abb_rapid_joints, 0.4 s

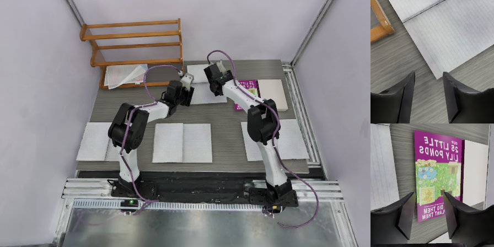R joints 30 135 116 -39 45 1, 519 -139 96, 68 -41 -61, 3 -82 58, 41. L joints -24 112 65 17 1 1, 477 89 74, 78 -38 -50, -43 -90 0, 39. Camera -154 23 949, 47 7 -88, 6 -100 -5
T_ROB_R: MoveAbsJ [30.5,135.2,116.2,-39.4,44.6,1.3], vmax, fine, tool0;
T_ROB_R: g_MoveTo 40.5;
T_ROB_L: MoveAbsJ [-23.8,111.9,65.0,17.2,1.5,0.9], vmax, fine, tool0;
T_ROB_L: g_MoveTo 39.4;

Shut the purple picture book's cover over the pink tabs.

T_ROB_R: MoveAbsJ [30.6,136.5,116.1,-41.8,47.8,2.4], vmax, fine, tool0;
T_ROB_R: g_MoveTo 40.6;
T_ROB_L: g_MoveTo 40.0;
